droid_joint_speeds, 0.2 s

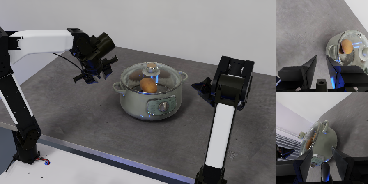R joints 0 110 59 24 -65 29, 441 -150 130, 38 89 -23, 44 -40 -80, 51. L joints -35 78 66 -51 -23 -76, 301 177 176, 54 9 -84, 63 -70 33, 27. Camera -674 -375 847, 77 32 -55, 38 -92 0

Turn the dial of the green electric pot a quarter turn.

[0.08, -0.50, -0.56, 0.05, 0.35, -0.68, 0.46, 0.00, 0.00, 0.00, 0.00, 0.00, 0.00, 0.69]
